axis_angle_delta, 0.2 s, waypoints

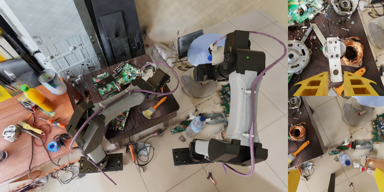R 268 -277 298, 45 -1 -89, -3 -100 0, 93. L 325 -35 139, 60 -5 -80, 9 -99 12, 15. Camera -97 14 843, 47 -2 -88, -8 -100 -2

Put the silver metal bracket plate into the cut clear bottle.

right position: 0.0 0.0 0.0
left position: 0.0 3.5 1.1; rotation: -0.31 0.32 0.90 6.4; gripper: 0.0
